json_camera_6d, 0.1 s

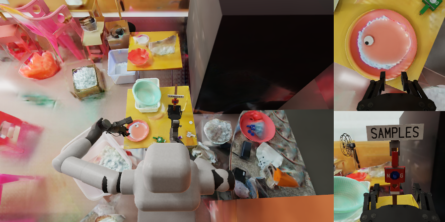R 57 -13 1266, 5 -95 30, 100 5 -2, 64. L -296 159 1366, 40 24 88, 43 80 -41, 30. Camera 1414, 0 -46 -89
{"right": {"position": [0.057, -0.013, 1.266], "rotation": [-0.008, -0.298, -0.954, 0.999, 0.049, -0.024], "gripper": 0.064}, "left": {"position": [-0.296, 0.159, 1.366], "rotation": [0.807, -0.547, -0.220, 0.431, 0.802, -0.413], "gripper": 0.030}}

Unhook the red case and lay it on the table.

{"right": {"position": [0.057, -0.023, 1.270], "rotation": [-0.007, -0.298, -0.955, 0.999, 0.049, -0.022], "gripper": 0.064}, "left": {"position": [-0.296, 0.159, 1.366], "rotation": [0.807, -0.548, -0.222, 0.430, 0.802, -0.414], "gripper": 0.030}}
